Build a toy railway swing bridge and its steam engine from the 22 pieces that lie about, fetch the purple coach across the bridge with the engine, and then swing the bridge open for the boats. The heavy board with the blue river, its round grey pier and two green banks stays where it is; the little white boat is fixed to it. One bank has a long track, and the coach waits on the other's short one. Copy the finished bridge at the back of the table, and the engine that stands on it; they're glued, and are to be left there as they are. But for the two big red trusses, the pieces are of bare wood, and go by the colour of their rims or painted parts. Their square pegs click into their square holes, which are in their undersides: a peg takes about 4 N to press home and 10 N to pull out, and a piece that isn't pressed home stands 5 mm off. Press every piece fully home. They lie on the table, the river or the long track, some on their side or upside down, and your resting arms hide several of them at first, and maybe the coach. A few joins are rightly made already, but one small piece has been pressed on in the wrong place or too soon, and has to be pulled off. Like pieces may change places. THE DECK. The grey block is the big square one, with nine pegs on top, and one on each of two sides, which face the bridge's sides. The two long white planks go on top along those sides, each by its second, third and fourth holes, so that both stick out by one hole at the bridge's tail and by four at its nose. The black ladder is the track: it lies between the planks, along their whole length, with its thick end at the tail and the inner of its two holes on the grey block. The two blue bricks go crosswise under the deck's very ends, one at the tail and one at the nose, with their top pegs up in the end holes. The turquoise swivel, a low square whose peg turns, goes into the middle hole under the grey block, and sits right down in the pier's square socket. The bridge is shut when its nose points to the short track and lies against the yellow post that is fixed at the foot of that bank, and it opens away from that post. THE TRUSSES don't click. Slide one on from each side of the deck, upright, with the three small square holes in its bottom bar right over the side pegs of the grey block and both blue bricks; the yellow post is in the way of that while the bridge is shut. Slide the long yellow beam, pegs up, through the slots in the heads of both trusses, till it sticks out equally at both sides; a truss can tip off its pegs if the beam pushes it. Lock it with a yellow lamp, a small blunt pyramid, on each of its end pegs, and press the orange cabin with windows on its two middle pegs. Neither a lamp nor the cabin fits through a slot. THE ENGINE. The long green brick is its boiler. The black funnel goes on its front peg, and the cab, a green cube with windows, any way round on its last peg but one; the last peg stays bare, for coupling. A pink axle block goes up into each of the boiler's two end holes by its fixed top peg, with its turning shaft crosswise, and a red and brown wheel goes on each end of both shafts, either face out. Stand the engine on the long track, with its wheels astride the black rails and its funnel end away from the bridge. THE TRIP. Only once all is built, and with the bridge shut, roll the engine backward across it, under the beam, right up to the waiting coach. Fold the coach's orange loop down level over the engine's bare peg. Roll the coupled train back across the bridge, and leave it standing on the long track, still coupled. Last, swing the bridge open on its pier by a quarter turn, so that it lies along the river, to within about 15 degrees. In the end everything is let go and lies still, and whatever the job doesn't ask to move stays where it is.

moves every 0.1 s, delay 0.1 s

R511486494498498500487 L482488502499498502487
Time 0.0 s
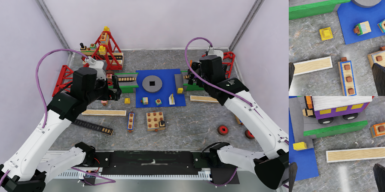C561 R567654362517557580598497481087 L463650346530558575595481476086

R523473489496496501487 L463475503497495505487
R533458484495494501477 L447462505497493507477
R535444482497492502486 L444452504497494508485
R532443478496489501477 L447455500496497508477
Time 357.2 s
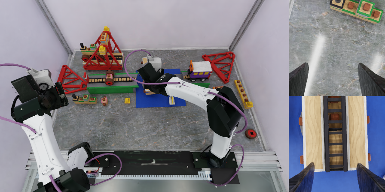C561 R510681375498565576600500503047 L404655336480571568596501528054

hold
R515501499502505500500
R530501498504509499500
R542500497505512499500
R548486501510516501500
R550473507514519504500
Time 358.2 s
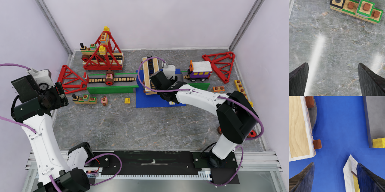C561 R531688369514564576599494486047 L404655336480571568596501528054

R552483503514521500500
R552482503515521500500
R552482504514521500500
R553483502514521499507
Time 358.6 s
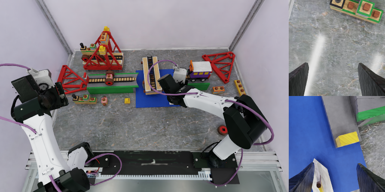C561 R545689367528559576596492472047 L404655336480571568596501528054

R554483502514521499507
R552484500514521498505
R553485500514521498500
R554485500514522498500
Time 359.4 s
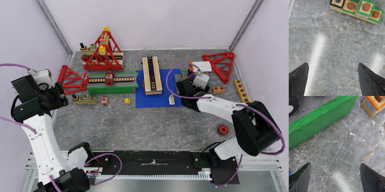C561 R574691364555548568581490442057 L404655336480571568596501528054

R552486498513522495500
R552486498513522495500
R549486498512521494500
R551488498512521494500
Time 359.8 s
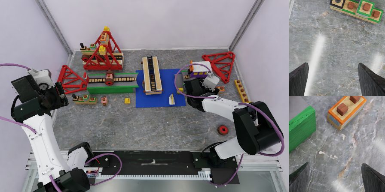C561 R588692363568542560569491428058 L404655336480571568596501528054

R552490498511521493500
R549493497509520493500
R550495497507520492500
R550495498507520492500
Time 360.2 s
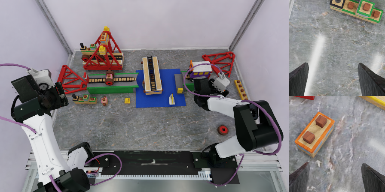C561 R602692362579535549554495416058 L404655336480571568596501528054

R548494498506520492500
R550493498506520492500
R550491500506520491500
R549487503506520491500
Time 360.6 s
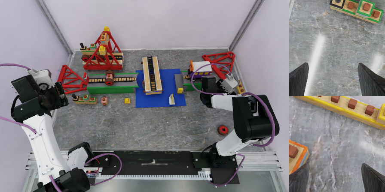C561 R615694361588531536539495408058 L404655336480571568596501528054

R550484508507520491500
R549480512508519492500
R547480512507518492500
R536482508506514493500
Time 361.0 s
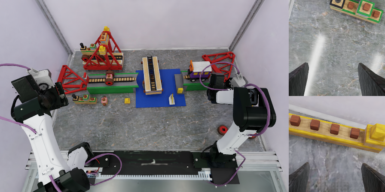C561 R629695363594525521523496403058 L404655336480571568596501528054

R529485509504511494500
R524488509504509494500
R524489511503508495500
R524490509503508495500
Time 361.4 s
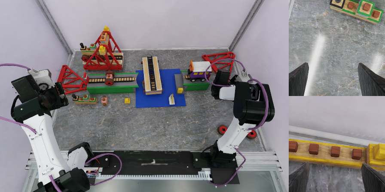C561 R636695366596522515516497401058 L404655336480571568596501528054

R521489507503508496500
R518488507504507496500
R516489506503507496500
R516490504503507496500
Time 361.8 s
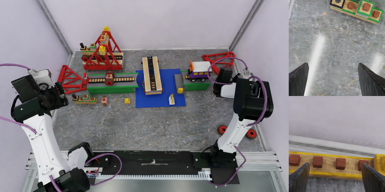C561 R641695368597521512513498401058 L404655336480571568596501528054

R516491504502507496500
R516490503503506496500
R514488502503506496500
R511488501503505497500
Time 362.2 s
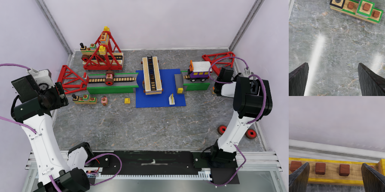C561 R643696369597520510511498401058 L404655336480571568596501528054

R509487501503505497500
R508488501502505497500
R508488500502505497500
R508489500502505497500
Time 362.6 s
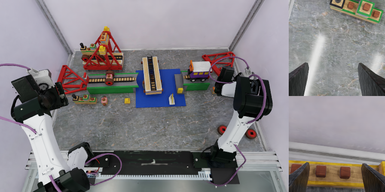C561 R644696370598520510510498401058 L404655336480571568596501528054

R507491499501504497500
R505495498500503498500
R502498498
hold
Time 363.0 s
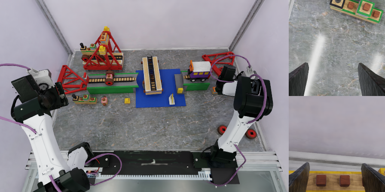C561 R645693370598517506507499400058 L404655336480571568596501528054

hold
hold
hold
R500508502
R500515502
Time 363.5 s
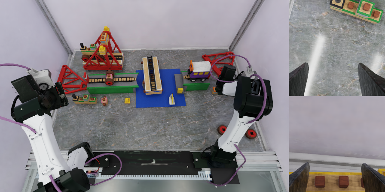C561 R646693370598517506506499400058 L404655336480571568596501528054

R500520502501499501500
R499517501
R499512501
R499511501
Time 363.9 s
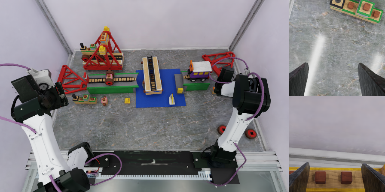C561 R646698370598517506506498400058 L404655336480571568596501528054

R499512500
R499513499
R499513499
R499513499
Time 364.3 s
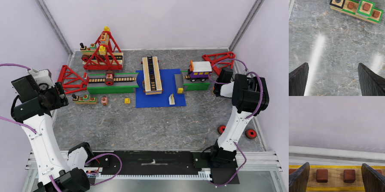C561 R646700371598517506506499400058 L404655336480571568596501528054

R499512498
R499509498
R499506498
R499505497
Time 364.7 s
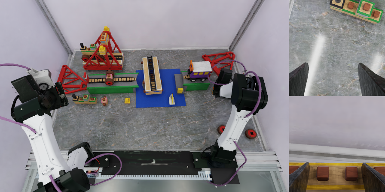C561 R646702371598516506506500400058 L404655336480571568596501528054

R499505497
R499506497
R499506497
R498506497
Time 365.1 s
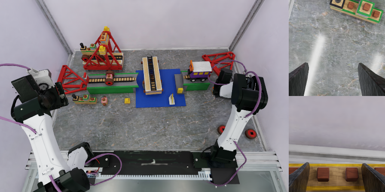C561 R646702371599516506506500400058 L404655336480571568596501528054

R498505498
R499503500
R499502501
R499502501
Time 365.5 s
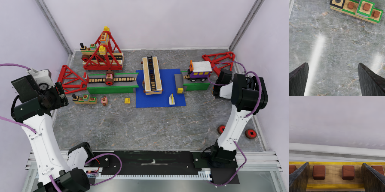C561 R646703370598517506506500400058 L404655336480571568596501528054

R499502501
R499502501
R499502501
R499502501
R499502501
R499502501
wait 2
R499501500500499500472
R499501500500499500472
R499501502500499500480
R499502500499499500487
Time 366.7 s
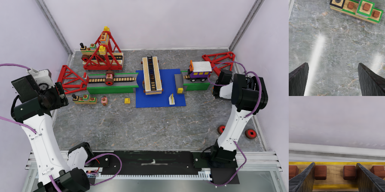C561 R646703370598516506506501400045 L404655336480571568596501528054

R499501500499500500487
R500501500499500500487
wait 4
R500489500500500500490
R501478500501500500490
R494464492501497500490
R488452485500494500490
R482451473501492498490
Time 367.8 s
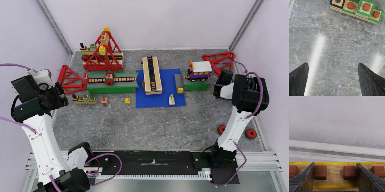C561 R645702368598519509509499400045 L404655336480571568596501528054

R481457470502491497490
R482471474501492496490
R485486481501493496490
R489491489502494496490
